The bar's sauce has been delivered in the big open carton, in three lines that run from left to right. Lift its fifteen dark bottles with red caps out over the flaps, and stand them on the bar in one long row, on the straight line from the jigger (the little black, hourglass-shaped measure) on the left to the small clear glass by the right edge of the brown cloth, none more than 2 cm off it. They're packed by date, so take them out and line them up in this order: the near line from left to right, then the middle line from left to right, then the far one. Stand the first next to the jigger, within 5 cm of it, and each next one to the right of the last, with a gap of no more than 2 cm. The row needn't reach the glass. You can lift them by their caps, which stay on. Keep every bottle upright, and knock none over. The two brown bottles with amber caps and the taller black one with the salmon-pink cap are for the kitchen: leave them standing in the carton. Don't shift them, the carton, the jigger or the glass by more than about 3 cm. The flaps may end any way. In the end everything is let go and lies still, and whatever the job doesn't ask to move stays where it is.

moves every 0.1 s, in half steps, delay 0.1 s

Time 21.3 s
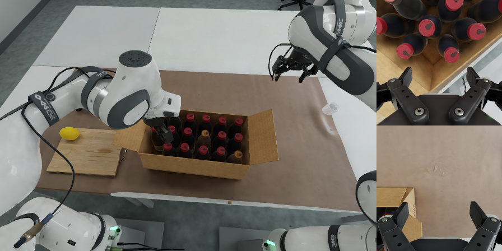C559 R596636379501600500599499488088e599580260 L474655329501600501562500422087e395581237

L519552485
L515558489
L513556491
L512542493
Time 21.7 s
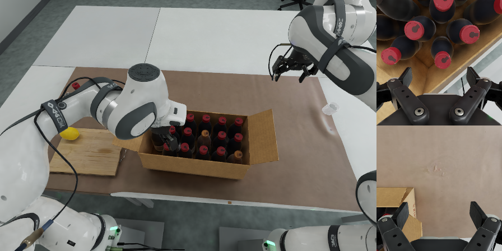C559 R596636379501600500599499488088e599580260 L476661327501600502562501422087e396581236

L510536495
L508532497
L508532499
L508534499
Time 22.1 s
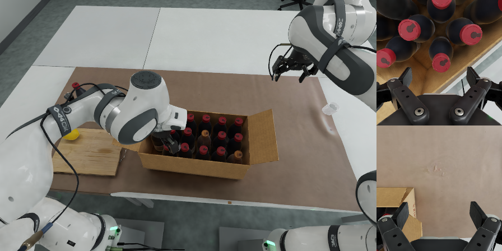C559 R596636379501600500599499488088e599580260 L476665327501600502563501422087e396581236

L510534499
L510534499
L510532499
L510526499
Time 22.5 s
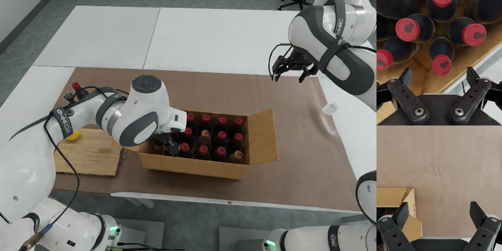C559 R596636379501600500599499488088e599580260 L476668327501600502563501422087e396581237

L510520499
L512516499
L512514499
L510512499
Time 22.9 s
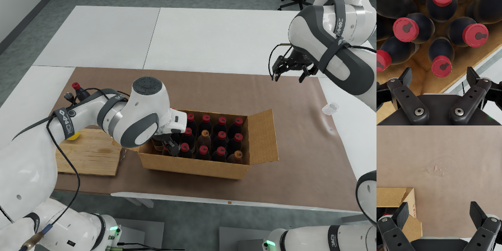C559 R596636379501600500599499488088e599580260 L476669326501600501563501423087e396581237

L506508502
L504504502
hold
L502494502
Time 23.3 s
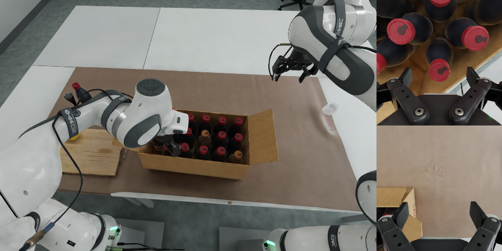C559 R596636379501600500599499488088e599580260 L477671326500600500564500423087e397581239

L500492502
L500494502
L500494502
hold
hold
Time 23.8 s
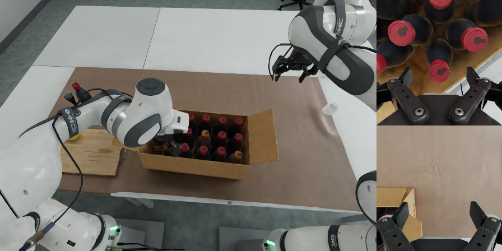C559 R596636379501600500599499488088e599580260 L478670326501600501564500423087e397581239

hold
L496500498
L496500498
L496500498
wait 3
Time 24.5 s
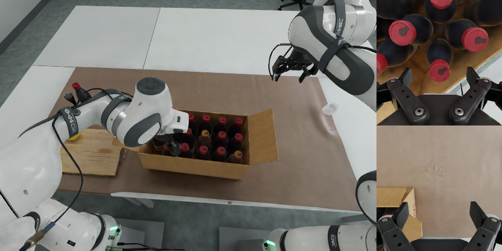C559 R596636379501600500599499488088e599580260 L477670326500600500564500423087e397581239

hold
L500500500500502500460
L500500500500502500460
L500500500500502500460
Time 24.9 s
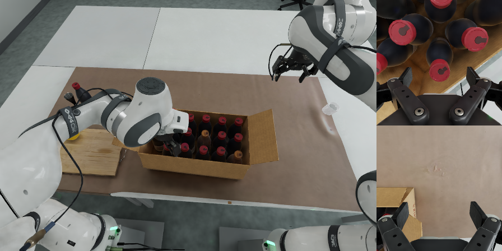C559 R596636379501600500599499488088e599580260 L477670326500600500564500423072e397581239

L500500500500502500460
L500500500500502500460
L500500500500502500460
L500500500500502500462
